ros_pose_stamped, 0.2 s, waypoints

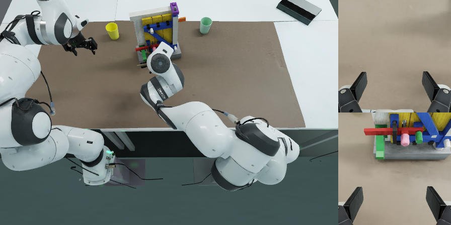R 421 78 204, 63 14 -77, 22 -97 0, 87. L 451 425 235, 9 1 -100, 8 -100 0, 87. Camera -226 3 1034, 40 0 -92, -1 -100 0
right_pose: {position: {x: 0.4208, y: 0.0783, z: 0.2040}, orientation: {x: -0.934, y: -0.106, z: -0.339, w: 0.037}}
right_gripper: {position: 0.0872}
left_pose: {position: {x: 0.4512, y: 0.4245, z: 0.2348}, orientation: {x: -0.998, y: -0.039, z: -0.048, w: 0.003}}
left_gripper: {position: 0.0873}

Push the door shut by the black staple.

finished: true
